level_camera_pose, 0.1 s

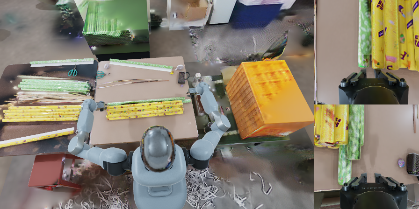R 277 1412 827, -26 90 34, -8 -37 92, 20. L -498 1414 706, 15 89 43, 9 42 -90, 20. Camera 1435, -1 89 45, 100 1 0
R569853457474590534492463592020 L375854426515589543509542410020

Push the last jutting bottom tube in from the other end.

R577853455476589538491459591020
